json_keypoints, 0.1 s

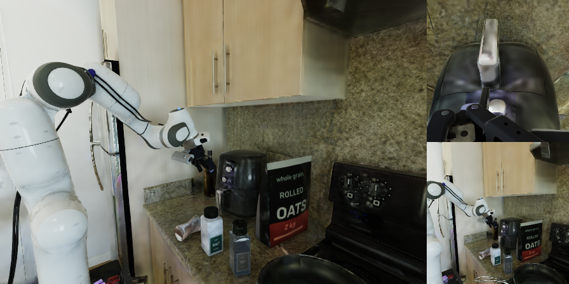R 574 118 244, 45 3 -89, -4 100 1, 89. Camera 25 -647 530, 61 78 -14, 79 -62 -2
{"arm": {"points": [520.5, 114.6, 351.6, 576.5, 63.3, 244.0, 571.7, 172.0, 244.6]}}

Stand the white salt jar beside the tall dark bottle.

{"arm": {"points": [479.9, 78.0, 349.7, 530.2, 25.1, 240.0, 527.5, 133.8, 240.3]}}
